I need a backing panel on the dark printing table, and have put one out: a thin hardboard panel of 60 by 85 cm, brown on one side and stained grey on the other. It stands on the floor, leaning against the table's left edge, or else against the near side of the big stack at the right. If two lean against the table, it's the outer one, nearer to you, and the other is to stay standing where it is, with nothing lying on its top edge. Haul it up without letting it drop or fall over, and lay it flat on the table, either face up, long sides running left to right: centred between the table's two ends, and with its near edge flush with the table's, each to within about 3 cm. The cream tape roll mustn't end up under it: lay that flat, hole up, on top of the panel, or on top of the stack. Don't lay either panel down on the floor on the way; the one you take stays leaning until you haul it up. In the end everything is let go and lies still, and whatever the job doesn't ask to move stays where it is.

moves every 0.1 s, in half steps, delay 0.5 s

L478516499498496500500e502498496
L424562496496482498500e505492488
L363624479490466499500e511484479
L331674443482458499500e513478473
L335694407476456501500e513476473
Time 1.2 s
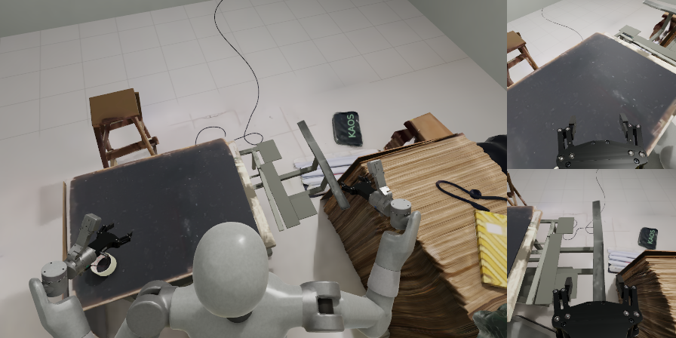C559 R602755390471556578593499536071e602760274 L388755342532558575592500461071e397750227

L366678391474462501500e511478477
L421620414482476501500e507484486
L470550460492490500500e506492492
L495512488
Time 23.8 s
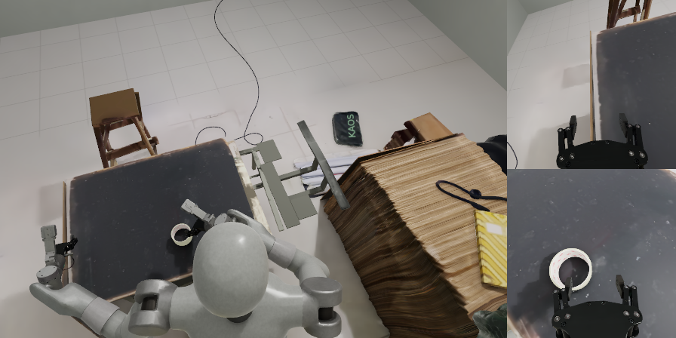C559 R439803364436570531543500590071e552773311 L309804348463558572593520532070e402774262

R478516507500500500487e489486521
R477522511502500500488e489482525
R481524515504500498492
R488512507
R494512500500500500490
R498516502500500500491e505490512
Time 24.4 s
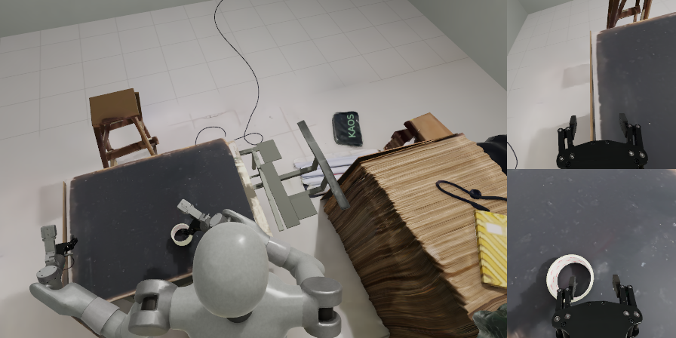C559 R433808365436570530544501590056e548772313 L309804348463558572593520532070e402774262

R500520500500500500494e507490514
R504516506
R502514504
R502512502
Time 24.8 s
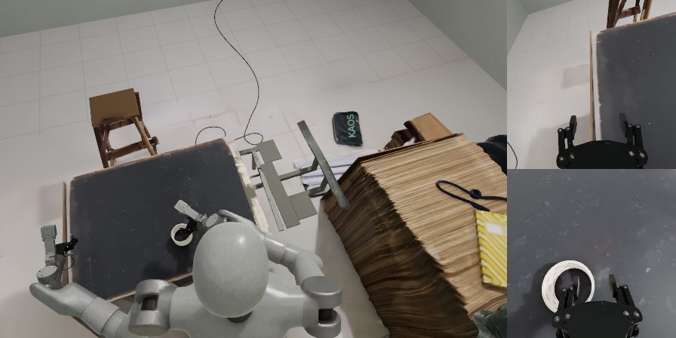C559 R431811367436570532544499590045e547770316 L309804348463558572593520532070e402774262

R500512500
R500512500
R500508500500500500461e503492510
R500504498500500500461e503492510
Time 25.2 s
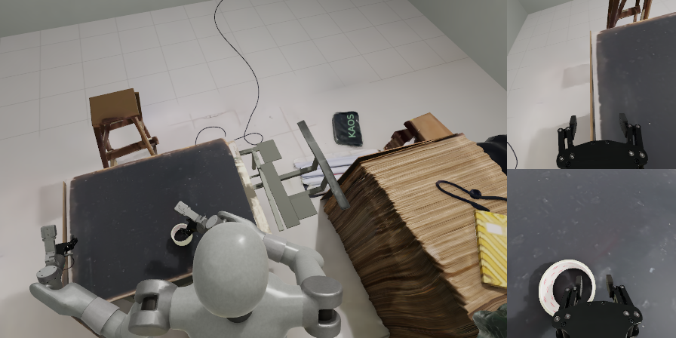C559 R431815367436570531544499590040e547769317 L309804348463558572593520532070e402774262

R504500504502500498474
R502500502500500500494
R500500502500500500493
R500500500500500500493
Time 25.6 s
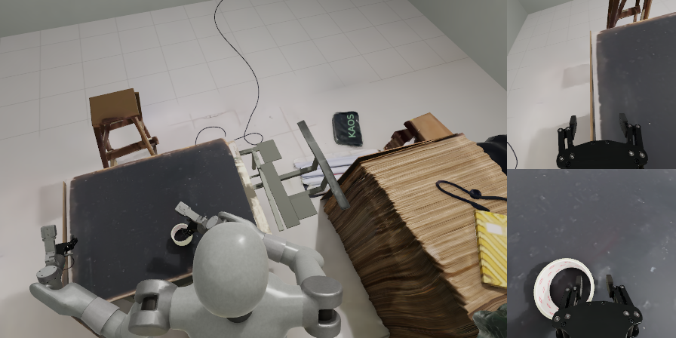C559 R430817367436570531544500590026e547769317 L309804348463558572593520532070e402774262

hold
hold
hold
hold
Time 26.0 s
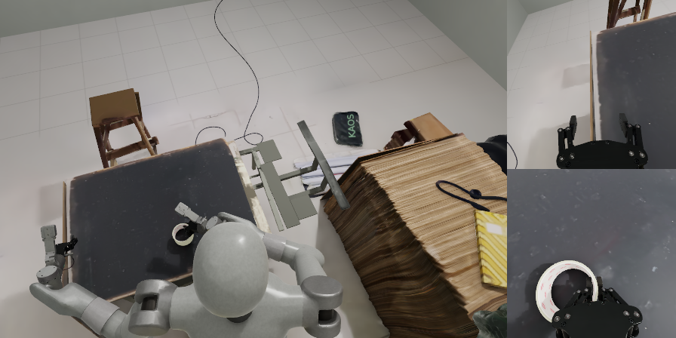C559 R431817367436570532544499590008e548768318 L309804348463558572593520532070e402774262

R504464502
R508428504
R515406513
R523410513
R531414516e530468532
R535414518e534462536
R544414528
R541416524
R523448515
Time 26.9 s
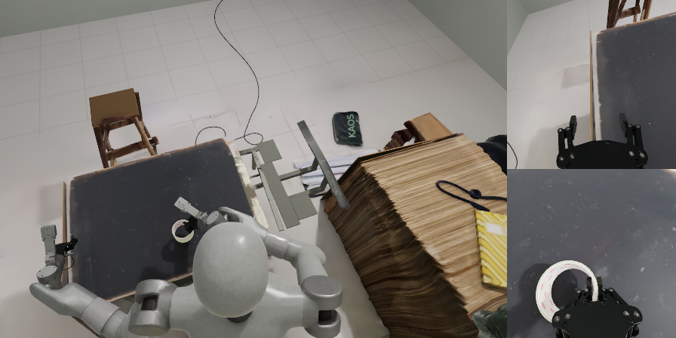C559 R434802368437571531544500590008e550765321 L309804348463558572593520532070e402774262

R506480508e511484513
Re507486510
R502496506
R500496502
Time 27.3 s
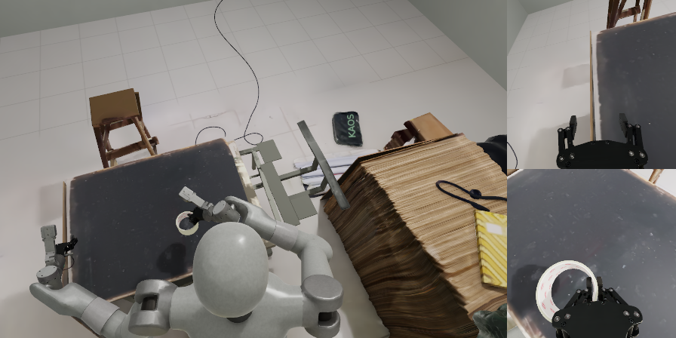C559 R442786370437571531543500590008e555760325 L309804348463558572593520532070e402774262

hold
hold
hold
hold
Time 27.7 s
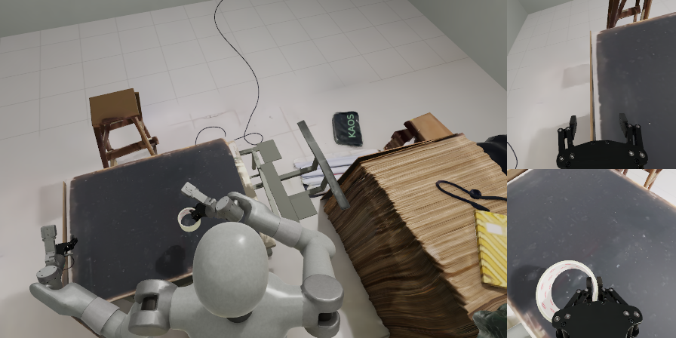C559 R442783371437571531544499590008e557758327 L309804348463558572593520532070e402774262

R502498508e502498502
R513494527500506502493e504500500
R529488557502514504493e510502497
R548484584504520504493e514504495
R570480604504526506493e518506491
R593478623504532506493e521506489
R617480636504538506493e525508487
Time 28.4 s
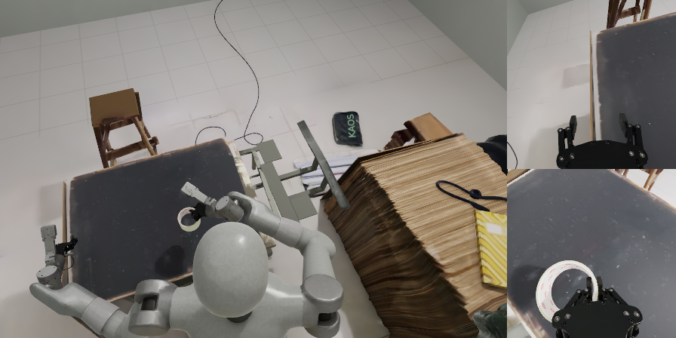C559 R443782373436570532545500590008e558758327 L309804348463558572593520532070e402774262

R646480643504542508493e529508484
R678482643504546506493e533508482
R710488639504550504493e535508480
R737492628504554504493e537508478
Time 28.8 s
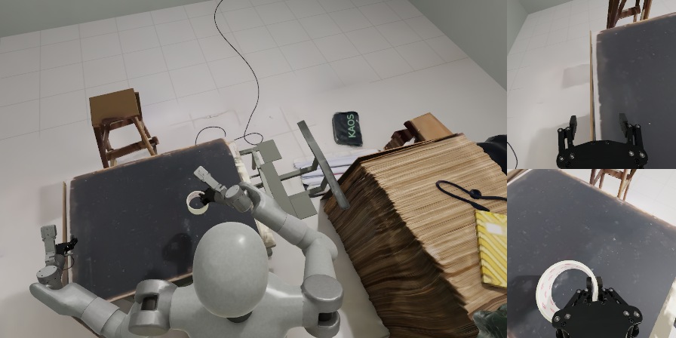C559 R456777394441566546560498580008e561759325 L309804348463558572593520532070e402774262

R764500608502556504493e539506476
R785506583500556502493e541506474
R801512554500556502493e541504474
R812516524498558500493e542504470
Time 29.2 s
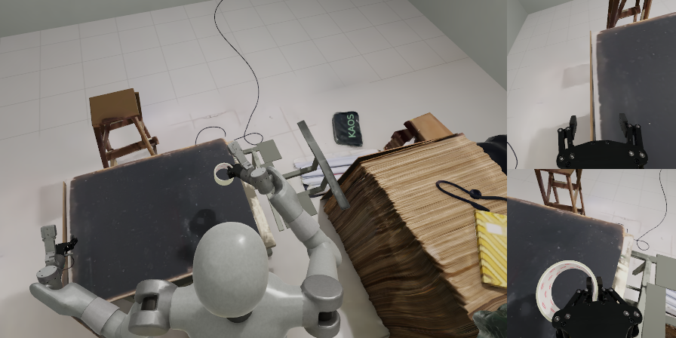C559 R491772424456561566582498557008e567760322 L309804348463558572593520532070e402774262

R816524489496558500493e540502470
R812526457496556500493e540502468
R803530426494554500493e540500468
R785532401494552502493e538498468
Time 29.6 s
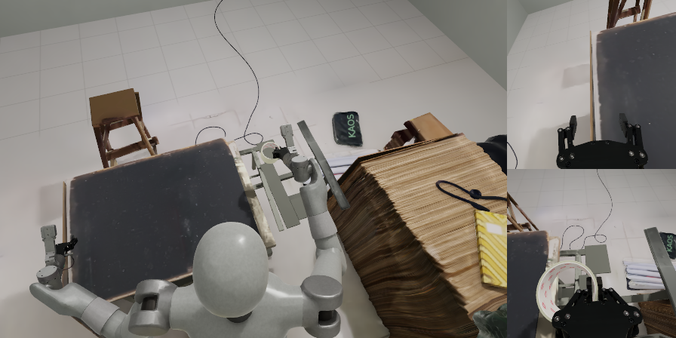C559 R549771443485558580598498520008e575761317 L309804348463558572593520532070e402774262

R764532380494550504493e538496468
R739534363492548504493e536496468
R715532354492544502493e532494470
R686532350494540504493e530494470
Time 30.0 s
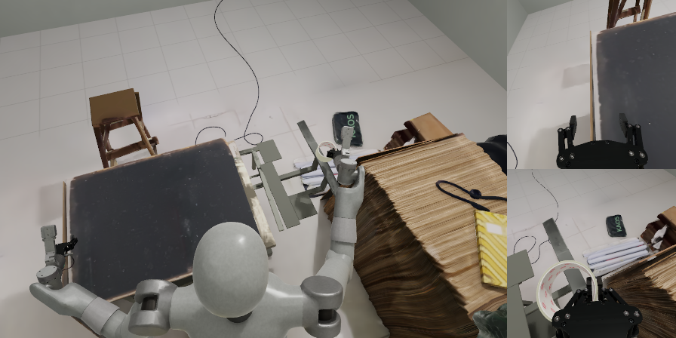C559 R614775436518560578598497479008e583761312 L309804348463558572593520532070e402774262

R656530354494536506493e529494472
R633528359494532506493e525492475
R609526370496528506493e521494477
R588524383496524506493e519494479
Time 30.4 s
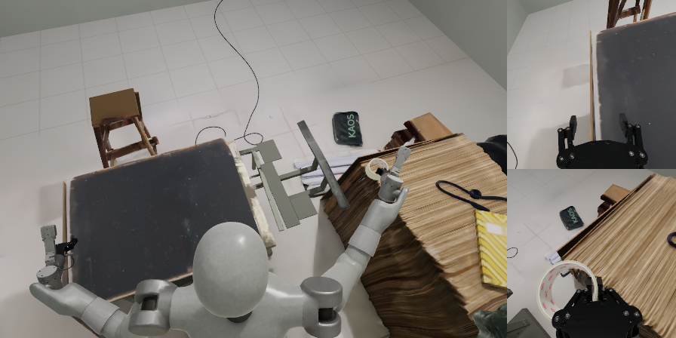C559 R665781409542564564585497447008e590760306 L309804348463558572593520532070e402774262

R569520402498520504493e515494483
R550514423498516504493e511496485
R533514444498510504493e509496489
R518508467498506502493e506498494
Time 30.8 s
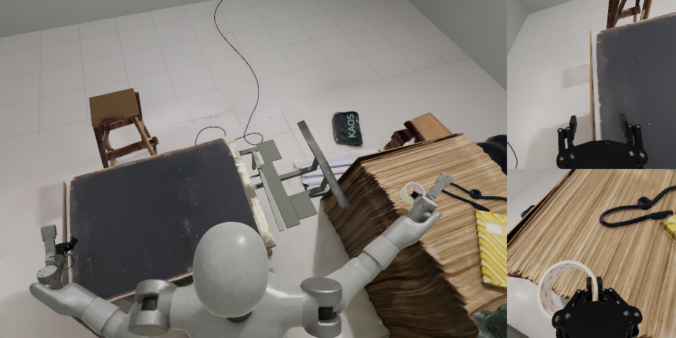C559 R693786380553568551570499429008e595759301 L309804348463558572593520532070e402774262

R507504486e502500496
R502502496
hold
hold
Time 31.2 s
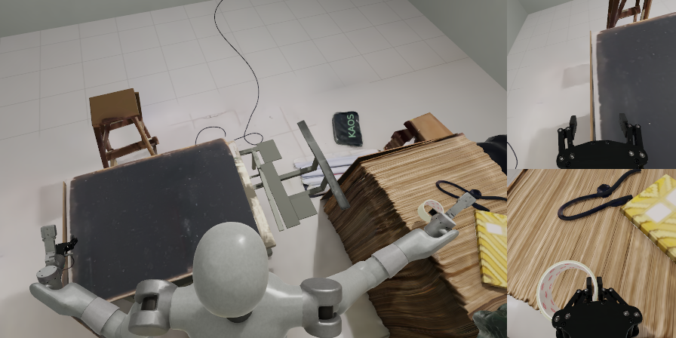C559 R704789364556570544561500421008e597758298 L309804348463558572593520532070e402774262

hold
hold
R500508500
R500512500
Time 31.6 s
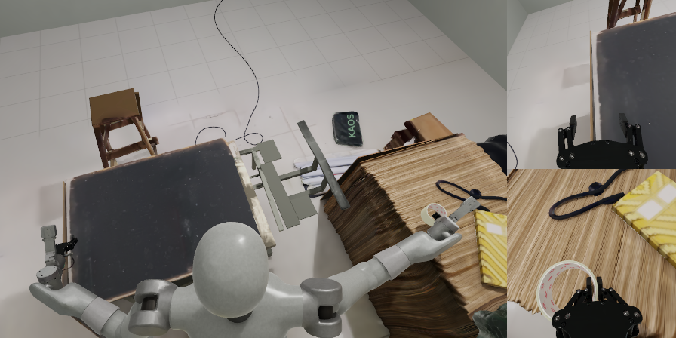C559 R705789362557570542560499420008e598758297 L309804348463558572593520532070e402774262

R500512500
R500514500
R500516502
R500516502
R500514502
R500512502
R500514502
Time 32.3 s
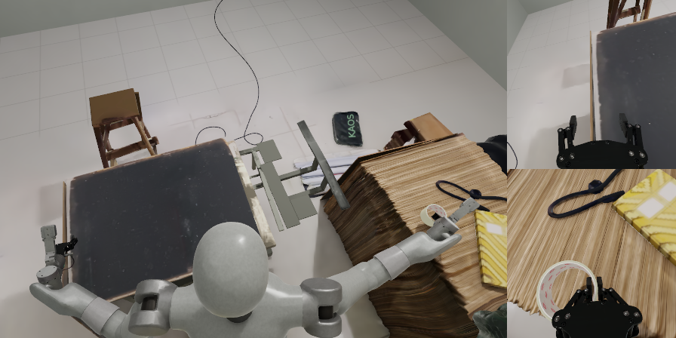C559 R706791362557571542560499420008e598758297 L309804348463558572593520532070e402774262

R498510502
R498510500
R500512500
R500514500
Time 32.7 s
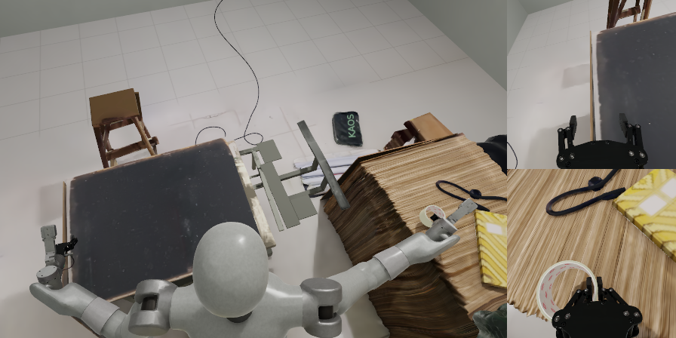C559 R706794362557571542560499420008e598758297 L309804348463558572593520532070e402774262

R500516502
R500514502
R500514502
R500512502
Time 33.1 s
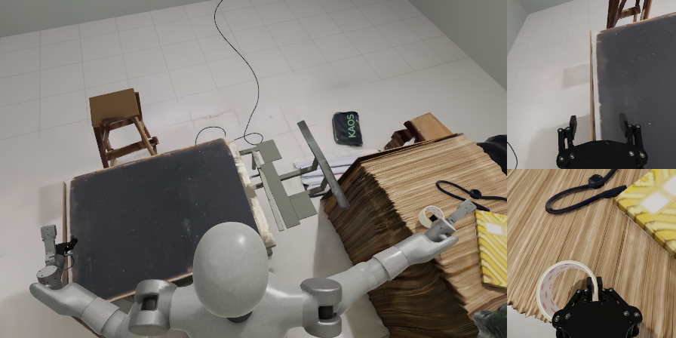C559 R706796362557571542560499420008e597758297 L309804348463558572593520532070e402774262

R500514502
R500514502
R500510502
R500508502
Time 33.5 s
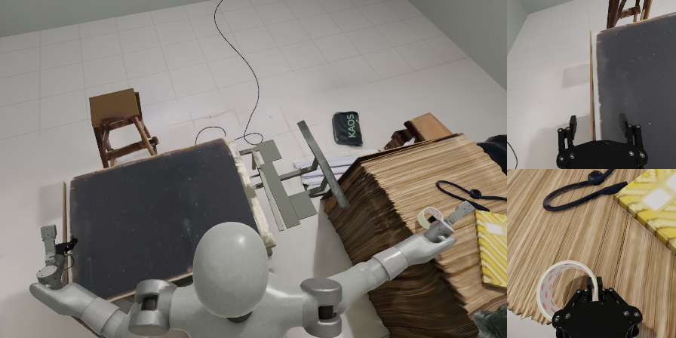C559 R706799362557571542560499420008e597759297 L309804348463558572593520532070e402774262

R500510502
R498512502
R498510502
R498512502
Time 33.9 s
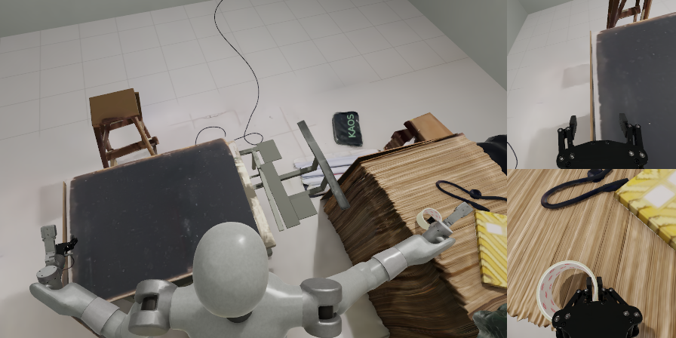C559 R706802362557571542560499420008e597759297 L309804348463558572593520532070e402774262

R500512502
R498514502
R500512502
R500512502
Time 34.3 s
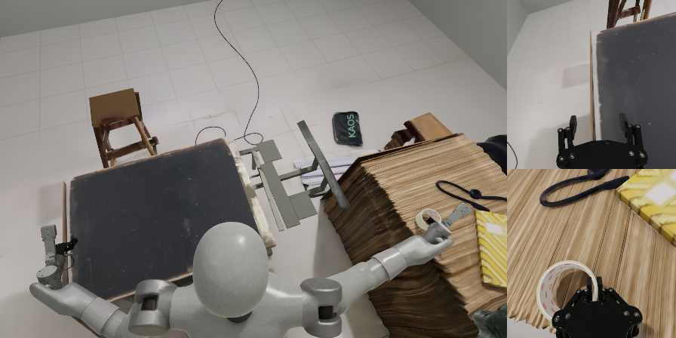C559 R706803362557571542560499420008e597759297 L309804348463558572593520532070e402774262

R500500500
R500500500
hold
hold
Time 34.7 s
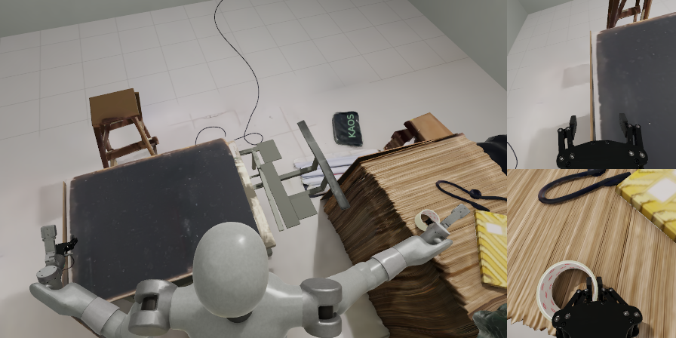C559 R706805362557570543560499420008e597759298 L309804348463558572593520532070e402774262

R498502502500500498529
R498502502500500498529
R498502500500500500522
R502500498500500500506
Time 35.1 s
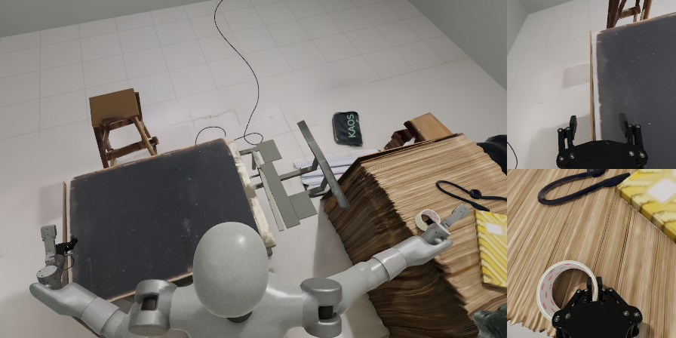C559 R707805362557571542560500420008e597759298 L309804348463558572593520532070e402774262

hold
hold
hold
hold
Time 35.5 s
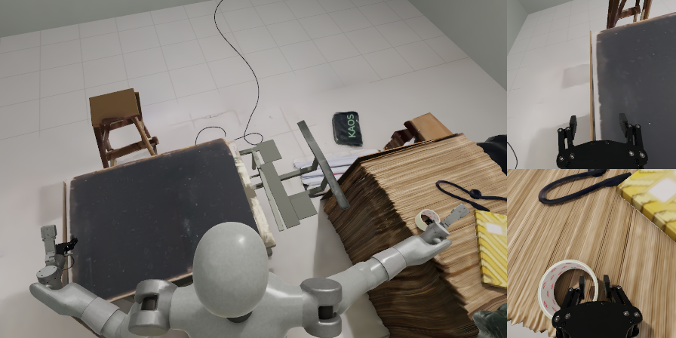C559 R706806362557570543560499420035e597759298 L309804348463558572593520532070e402774262

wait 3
R494452500
R488406501
R477384511502500496518
R461392516500500498518
R449396523500498498529
R447394527502498498520
R465434526506500500512
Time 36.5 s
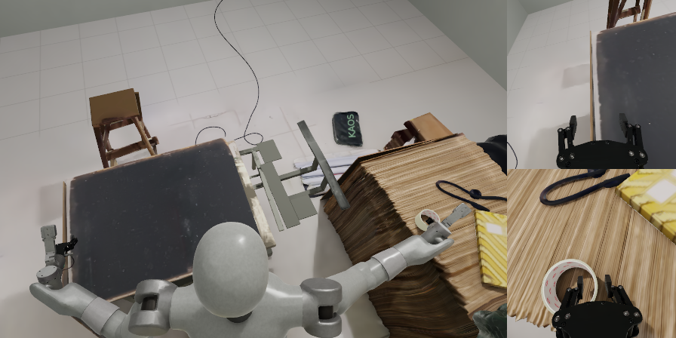C559 R705797362556571542560500420035e596759298 L309804348463558572593520532070e402774262

R473466521506500504500e469486558
R485484521508498504500
R498496504
hold
